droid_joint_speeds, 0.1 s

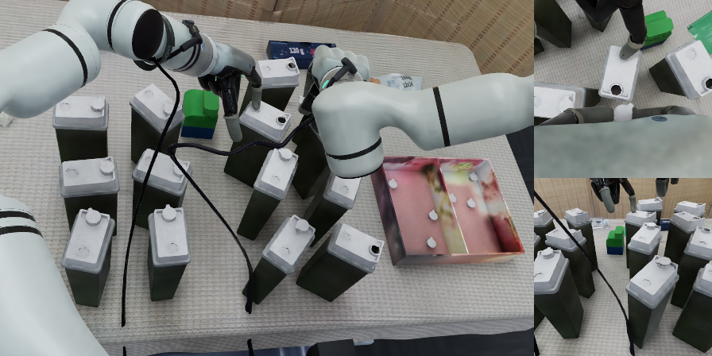R joints 105 -74 21 -92 57 83 -55, 474 -89 249, 13 32 -94, 93 -37 0, 16, tips -12 99 114, -29 113 142, -31 81 89, -41 86 70, -56 84 59. L joints -70 -78 -52 -63 69 -35 -7, 459 6 221, -54 -44 -72, 82 -46 -34, 94, tips -11 71 140, -2 152 148, 13 80 96, 28 85 79, 41 88 64. Camera -5 199 853, 47 -28 -83, -14 -96 25

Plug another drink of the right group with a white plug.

[0.01, -0.34, -0.08, 0.19, -0.15, 0.00, 0.13, 1.00, 0.000, 0.000, 0.000, 0.000, 0.000, 0.000, 0.000, 0.000, 0.000, 0.000, 0.000, 0.000, 0.000, 0.000, 0.000, 0.01, 0.01, 0.00, -0.02, 0.01, 0.01, -0.01, 0.00, 0.000, 0.000, 0.000, 0.000, 0.000, 0.000, 0.000, 0.000, 0.000, 0.000, 0.000, 0.000, 0.000, 0.000, 0.000]
